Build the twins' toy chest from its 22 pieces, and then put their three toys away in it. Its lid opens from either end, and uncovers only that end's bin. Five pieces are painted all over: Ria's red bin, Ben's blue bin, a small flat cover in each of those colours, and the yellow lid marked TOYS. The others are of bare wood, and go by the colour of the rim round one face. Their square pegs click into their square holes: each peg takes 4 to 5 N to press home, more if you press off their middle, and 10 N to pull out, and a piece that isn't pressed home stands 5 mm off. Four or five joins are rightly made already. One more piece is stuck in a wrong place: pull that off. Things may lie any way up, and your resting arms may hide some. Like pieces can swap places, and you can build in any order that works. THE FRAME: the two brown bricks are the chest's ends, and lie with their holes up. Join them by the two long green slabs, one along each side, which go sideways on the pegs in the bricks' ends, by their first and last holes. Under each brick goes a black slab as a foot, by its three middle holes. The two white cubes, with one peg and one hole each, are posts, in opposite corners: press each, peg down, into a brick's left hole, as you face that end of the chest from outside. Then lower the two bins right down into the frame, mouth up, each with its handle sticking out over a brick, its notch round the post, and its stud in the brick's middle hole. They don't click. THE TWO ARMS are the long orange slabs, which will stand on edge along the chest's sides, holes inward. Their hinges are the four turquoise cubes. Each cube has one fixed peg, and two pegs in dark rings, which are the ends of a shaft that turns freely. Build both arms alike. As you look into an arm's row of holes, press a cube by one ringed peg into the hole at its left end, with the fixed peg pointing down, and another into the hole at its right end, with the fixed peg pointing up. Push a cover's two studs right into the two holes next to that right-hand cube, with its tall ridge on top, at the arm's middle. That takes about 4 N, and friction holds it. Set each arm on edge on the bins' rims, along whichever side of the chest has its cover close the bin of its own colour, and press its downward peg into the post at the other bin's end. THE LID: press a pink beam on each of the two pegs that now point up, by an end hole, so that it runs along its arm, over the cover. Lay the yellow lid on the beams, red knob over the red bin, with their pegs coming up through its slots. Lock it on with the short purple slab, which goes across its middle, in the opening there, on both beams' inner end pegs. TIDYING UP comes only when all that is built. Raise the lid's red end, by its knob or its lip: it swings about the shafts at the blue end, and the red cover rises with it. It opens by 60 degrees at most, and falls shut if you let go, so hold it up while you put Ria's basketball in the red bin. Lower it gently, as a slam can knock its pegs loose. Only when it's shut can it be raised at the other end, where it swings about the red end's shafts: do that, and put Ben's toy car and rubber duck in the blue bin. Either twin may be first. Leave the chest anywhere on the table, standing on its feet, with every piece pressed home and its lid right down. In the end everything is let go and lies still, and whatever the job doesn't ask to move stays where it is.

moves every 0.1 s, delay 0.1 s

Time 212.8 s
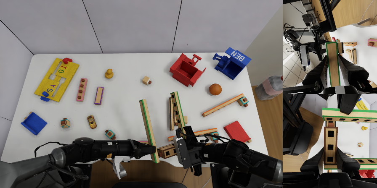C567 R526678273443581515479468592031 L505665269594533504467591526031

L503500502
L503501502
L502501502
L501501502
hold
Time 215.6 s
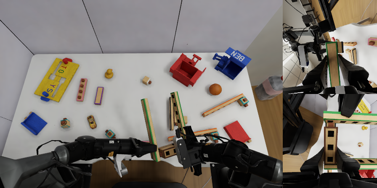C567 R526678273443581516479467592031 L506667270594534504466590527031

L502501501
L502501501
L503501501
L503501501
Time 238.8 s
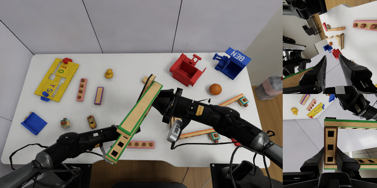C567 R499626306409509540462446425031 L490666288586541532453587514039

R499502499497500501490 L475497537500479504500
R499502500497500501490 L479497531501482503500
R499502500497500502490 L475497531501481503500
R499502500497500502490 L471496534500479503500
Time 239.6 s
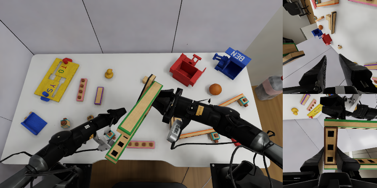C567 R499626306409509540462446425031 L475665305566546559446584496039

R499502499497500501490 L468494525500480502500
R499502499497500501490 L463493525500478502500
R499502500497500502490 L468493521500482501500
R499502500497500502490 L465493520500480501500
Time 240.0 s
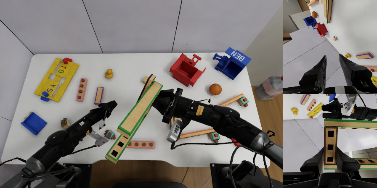C567 R499626306409509540462446425031 L466664311552547571445582485039

R499502500497500501490 L461492520500479501500
R499502500497500502490 L466493517501482502500
R499502500496500502490 L465492515501481501500
R499502500497500501490 L465492513501482501500
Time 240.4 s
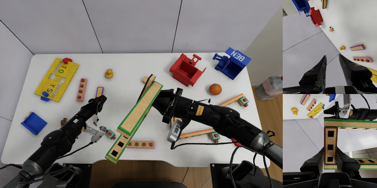C567 R499626306409509540462446425031 L456663316538548579447581476039

R499502499497500502490 L465492513501481501500
R499502499497500502490 L474494510500486500500
R499502500497500501490 L477494507501488500500
R499502500497500501490 L479493506501490501500
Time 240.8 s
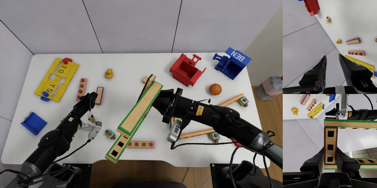C567 R499626306409509540462446425031 L448661319526549584452581468039

R499502500497500502490 L479493506501490501500
R499502500497500502490 L480494505501490501500
R499502500497500501490 L482494504501491501500
R499502500497500501490 L483495504501492501500
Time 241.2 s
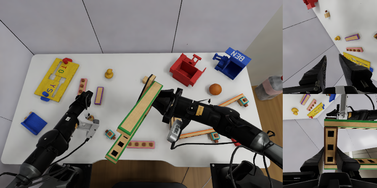C567 R499626306409509540462446425031 L443661320519548585454581464039

R499502499497500502490 L483494504501492501500
R499502499497500502490 L484494504501492501500
R499502500497500501490 L486494504501493501500
R499502500497500501490 L488495503501495501500
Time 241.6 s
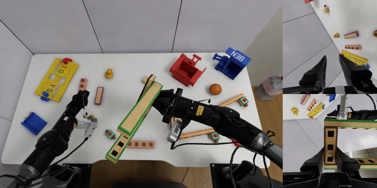C567 R499626306409510540462446425031 L440660320514548586456581462039

R499501500497500502490 L491495502501496501500
R499501500497500502490 L493496502501497501500
R499501500497500501490 L494496502501497501500
R499501500497500501490 L494496502501497500500
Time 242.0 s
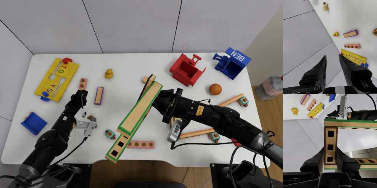C567 R499626306409510540462446425031 L439660321512548587456581461039

R499501500497500502490 L494496502
R499501500497500502490 L494496502
R499501500497500502490 L495496502
R499501500497500501490 L495496502
R498501500497500501490 L495496502
R498501500497500502490 L495496502
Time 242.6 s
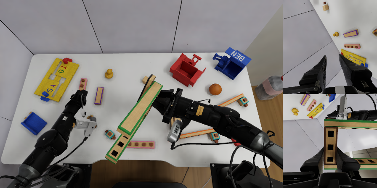C567 R499626306409510540462445426031 L439660321512548587456581461039

L495496502
L495496502
L495497501
L496498501
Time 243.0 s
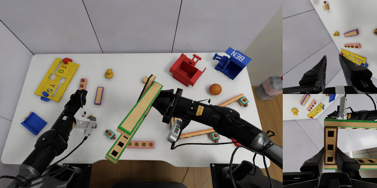C567 R499626306409510540462445426031 L438659321511548587457581461039

L498499500
hold
hold
R500501498
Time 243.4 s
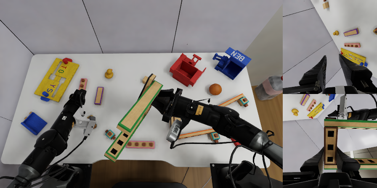C567 R499626307409509540462444427031 L438659321510548587457581461039

hold
hold
L484497501500493501500
L469494502501485501500
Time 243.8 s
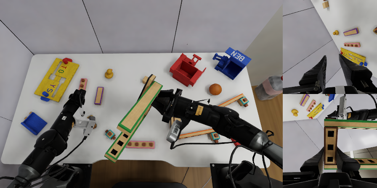C567 R499627307409509540462443427031 L437659321509548587457581460039

L470494501500486501500
L465494499500483500500
L462493497500482501500
L470495497500485500500
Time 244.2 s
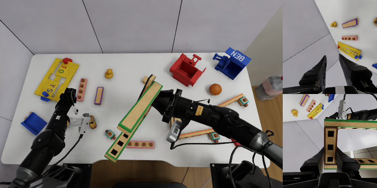C567 R499627307409509540462443427031 L427656321495547588462581455039

L466495494500483500500
L463494492500481500500
L470494493500484500500
L467494490500483500500
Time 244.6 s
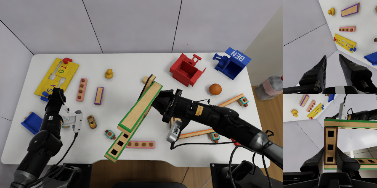C567 R499627307409509540462443427031 L416654319478546586470581449039

L464494487501481500500
L470495488501484499500
L469494485500483500500
L466492483500481501500
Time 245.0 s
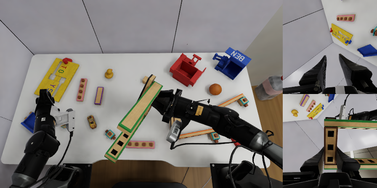C567 R499627307409509540462443427031 L406652316462545581480581445039

L472494485500484500500
L470495481500482500500
L468494478500481500500
L475495481500485500500
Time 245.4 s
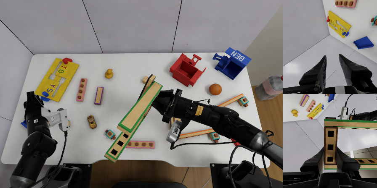C567 R499627307409509540462443427031 L396649310447544572489581443039

L473495477500483500500
L473494474500481499500
L477495478500484499500
L477494475500482499500
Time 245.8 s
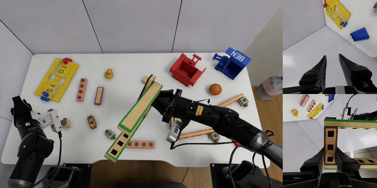C567 R499627307409509540462443427031 L387647303433543561499582442039

L477493471500480498500
L482495476500484498500
L485494477501484495500
L488493478503483492500
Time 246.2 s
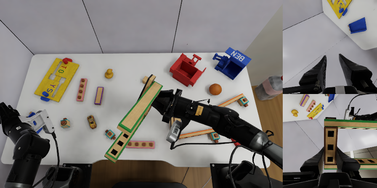C567 R499627307409509540462443427031 L380643294423543548511582445039

L498496487505485486500
L508502495506488481500
L520512506505494477500
L528519513503497476500
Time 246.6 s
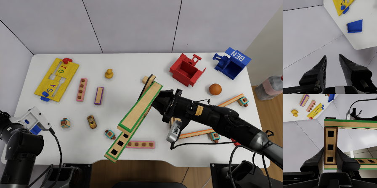C567 R499627307409509540462443427031 L380641291424551540531583454039

L534523515502499475500
L537525515501500475500
L540526513500500474500
L542525512500500474500
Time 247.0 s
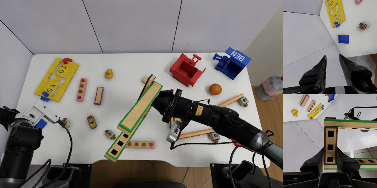C567 R499627307409509540462443427031 L390647294438567541554574459039

L544523510500499474500
L545522509500498474500
L546520507499497474500
L546518505498497475500
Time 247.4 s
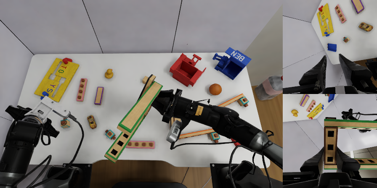C567 R499627307409509540462443427031 L403653297458581541573557462039

L546515503498496475500
L546513502498495475500
L546511500497494475500
L546510499496494475500
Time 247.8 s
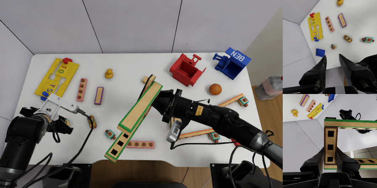C567 R499627307409509540462443427031 L416657298479590539588535467039

L546507497495494475500
L546505496495494475500
L546502495494493475500
L545501495493493476500
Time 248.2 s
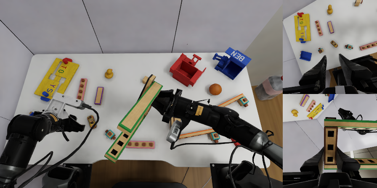C567 R499627307409509540462443427031 L430659297500593536596510474039

L544499494493493476500
L544497493492493477500
L543494492491492477500
L542493492490492477500
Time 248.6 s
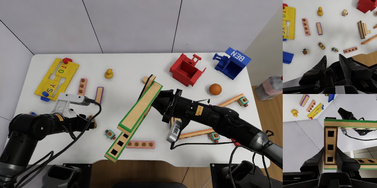C567 R499627307409509540462443427031 L443658295521593531597484483039

L540491491490492477500
L540489490489492477500
L539487490488492478500
L538485490488493478500
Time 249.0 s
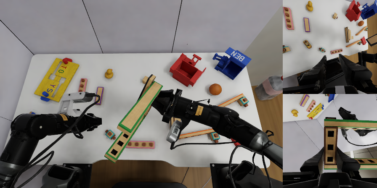C567 R499627307409509540462443427031 L455655293541587526591459496039

L536483491487493478500
L535482491487493478500
L533480491487493479500
L532479492486493479500
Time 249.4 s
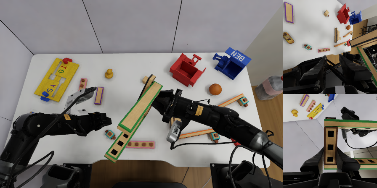C567 R499627307409509540462443427031 L465649290558579521579439510039

L531477493486492479500
L529476494487493479500
L521482497491495485500
L517483499492496487500
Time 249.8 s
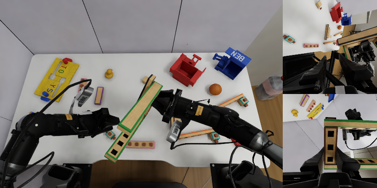C567 R499627307409509540462443427031 L474642287572567517563426526039

L515484500493496488500
L515483501493495488500
L513486501494496490500
L511488502495497491500
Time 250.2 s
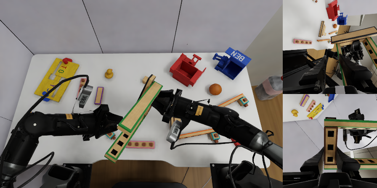C567 R499627307409509540462443427031 L478638287579559515552422534039

L510489502496497492500
L509489503496497492500
L508490503496497493500
L508490503496498493500
